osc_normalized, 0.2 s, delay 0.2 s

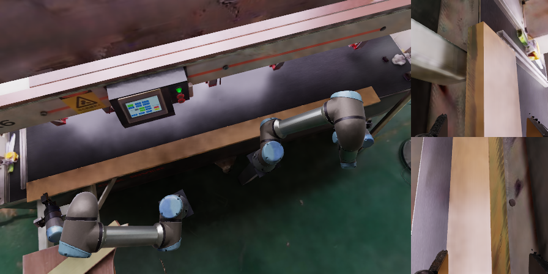R 21 -970 26, 68 -52 -52, -54 11 -83, 78. L 388 943 24, 82 25 -51, 55 -11 83, 78. Camera -119 172 1387, 29 -15 -94, -46 -89 0

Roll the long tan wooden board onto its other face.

[0.099, -0.018, -0.069, 0.000, 0.000, 0.000, -0.77, 0.100, -0.022, -0.068, 0.000, 0.000, 0.000, -0.79]
